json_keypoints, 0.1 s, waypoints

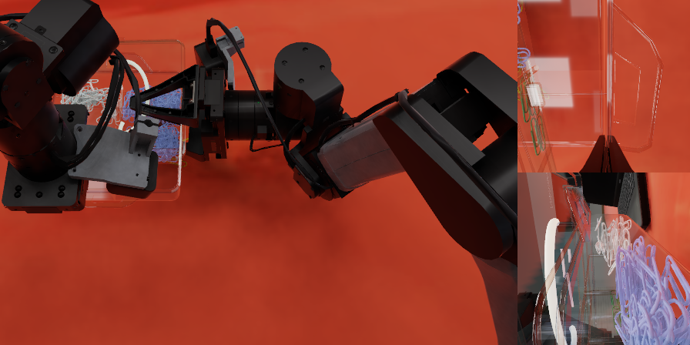R 320 94 110, 0 100 -3, -2 -3 -100, 60. L 226 166 125, -1 -1 -100, -100 -1 1, 2. Camera 3 -8 712, 38 -3 -92, -1 -100 3
{"right": {"points": [319.8, -25.6, 113.6, 321.0, 95.6, 150.0, 319.3, 93.2, 69.9]}, "left": {"points": [227.1, 167.8, 244.8, 215.1, 166.3, 124.9, 237.0, 166.4, 124.7]}}

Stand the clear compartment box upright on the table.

{"right": {"points": [320.3, -25.1, 115.1, 321.6, 96.1, 166.4, 319.9, 93.8, 58.6]}, "left": {"points": [225.9, 169.2, 243.0, 214.2, 169.6, 123.2, 234.2, 169.9, 122.9]}}
